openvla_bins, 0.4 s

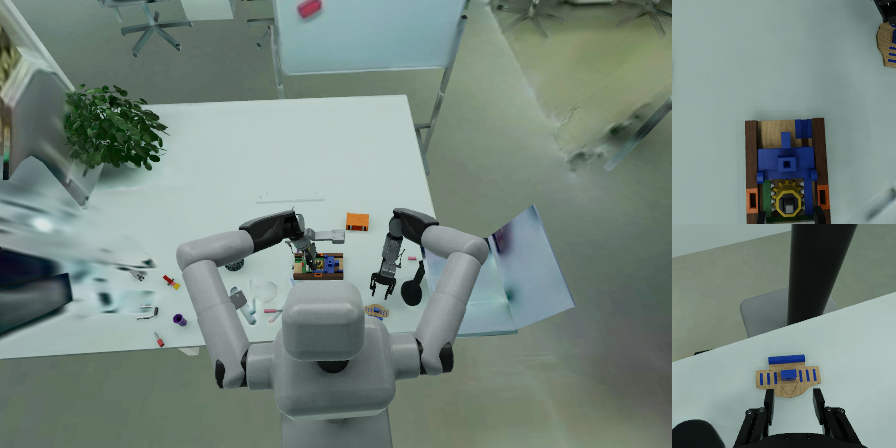R 157 249 1328, -20 94 26, -96 -25 14, 38. L -77 137 1403, 25 50 83, -1 86 -52, 49. Camera 1345, 0 -52 -86

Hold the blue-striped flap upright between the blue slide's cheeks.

128 141 138 127 121 114 141 128 128 128 128 128 128 181
